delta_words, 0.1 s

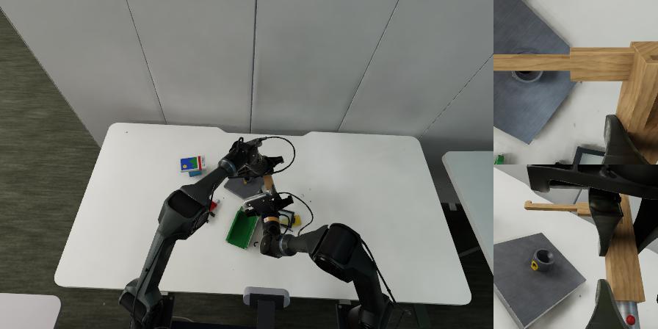R 96 908 456, -1 30 95, 90 -41 14, 39. L 92 913 534, 36 91 22, 91 -40 13, 28. Camera 1042, 2 85 53, 100 -3 0

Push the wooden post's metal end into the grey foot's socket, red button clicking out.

R right 5 near 2 tipnear 1 cw 1 tipleft 1 L right 0 tipaway 0 close 28
